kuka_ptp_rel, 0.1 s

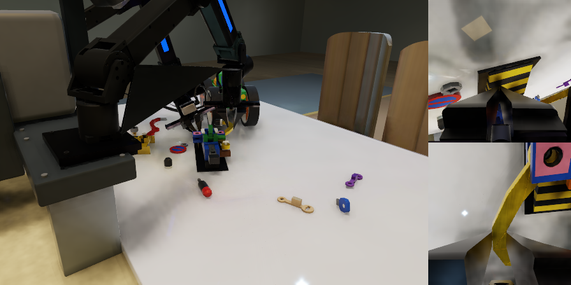R joints 25 151 108 -33 -4 -27, 471 -20 61, 16 19 -97, -78 63 0, 15. L joints -13 148 79 -4 46 99, 385 28 26, -2 -73 -68, 87 -34 35, 0. Camera -146 -737 383, 56 74 -37, 79 -61 0

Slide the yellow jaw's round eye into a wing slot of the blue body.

R: PTP_REL {A1 -0.02, A2 -0.06, A3 -0.05, A4 -0.10, A5 -0.03, A6 -0.05}
R: GRIP(0.0)
L: PTP_REL {A1 0.01, A2 0.01, A3 0.02, A4 -0.02, A5 0.00, A6 0.05}
